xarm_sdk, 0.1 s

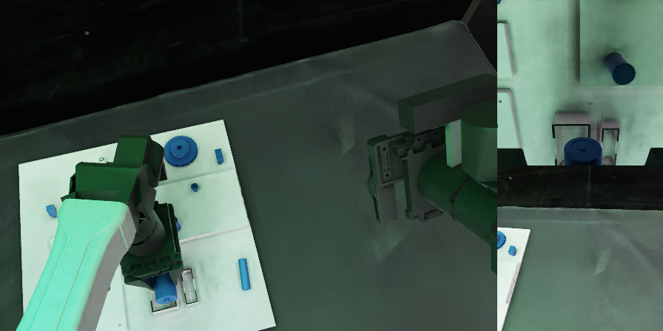R 340 -244 236, 76 1 -65, 2 -100 0, 73. L 351 87 69, -3 0 -100, -7 -100 1, 29. Camera 182 -7 757, 41 -11 -91, -31 -95 -2
right.set_servo_cartesian([340.1, -243.8, 236.1, -179.9, -49.1, 0.8])
right.set_gripper_position(844)
left.set_servo_cartesian([351.2, 86.9, 68.6, 179.7, 1.8, -4.3])
left.set_gripper_position(332)

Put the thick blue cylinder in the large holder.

right.set_servo_cartesian([340.0, -243.7, 235.8, -179.9, -49.1, 0.8])
left.set_servo_cartesian([346.2, 93.9, 62.5, 180.0, 3.3, -4.4])
left.set_gripper_position(0)
